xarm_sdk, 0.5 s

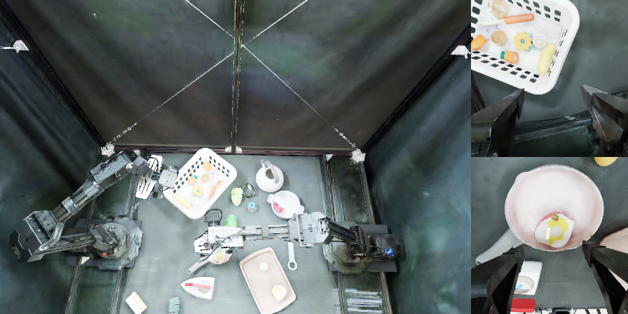R -38 57 72, -6 -3 -100, 11 -99 3, 61. L 159 250 247, 1 -34 -94, -96 24 -9, 62. Camera -219 15 1247, 45 -2 -89, 1 -100 3
right.set_servo_cartesian([-37.5, 57.2, 72.1, 178.4, 3.5, 6.4])
right.set_gripper_position(842)
left.set_servo_cartesian([158.8, 250.2, 247.1, -174.3, -19.0, -106.1])
left.set_gripper_position(850)

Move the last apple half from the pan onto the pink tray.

right.set_servo_cartesian([-39.3, 56.2, 37.9, 175.5, 4.6, -5.3])
right.set_gripper_position(850)
left.set_servo_cartesian([158.7, 250.2, 247.0, -174.3, -19.0, -106.2])
